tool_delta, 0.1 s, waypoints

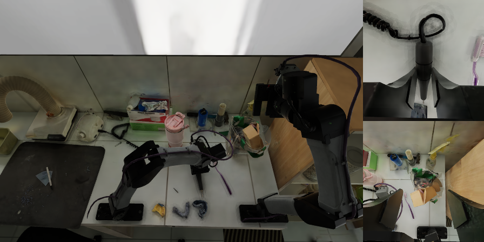R 294 533 430, 2 55 83, 100 -1 -2, 87. L 73 933 347, -5 94 32, 99 0 15, 26. Camera 956, -1 82 57, 100 1 0

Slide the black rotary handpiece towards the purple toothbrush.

R500500500 L528514498501501500486
